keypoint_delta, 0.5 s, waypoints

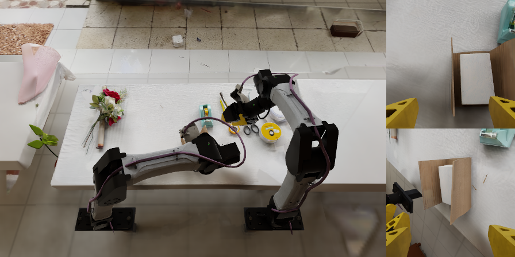R 140 742 420, -70 70 -12, 66 71 27, 69. L -5 755 317, -25 77 59, 92 0 39, 64. Camera 911, 0 88 47, 100 0 0

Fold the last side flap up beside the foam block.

R500500500497497499503503501 L492484497501494505510499508
